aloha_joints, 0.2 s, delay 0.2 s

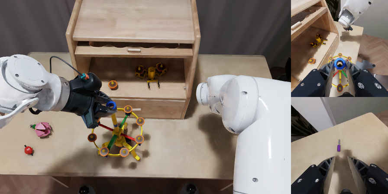R joints 15 -80 -90 -71 -103 -38 -24, 477 -424 61, 7 -63 -77, -94 21 -25, 35. L joints -5 -27 -2 -118 -77 52 -24, 394 50 314, 22 -60 -77, -94 -35 0, 27. Camera 94 -45 861, 52 -1 -85, -1 -100 0
[-0.085, -0.477, -0.040, -2.059, -1.338, 0.908, -0.421, 0.31, 0.256, -1.401, -1.571, -1.237, -1.797, -0.662, -0.420, 0.40]

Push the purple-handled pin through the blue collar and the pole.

[-0.170, -0.476, 0.055, -2.059, -1.373, 0.872, -0.409, 0.00, 0.234, -1.406, -1.584, -1.244, -1.817, -0.668, -0.373, 0.40]
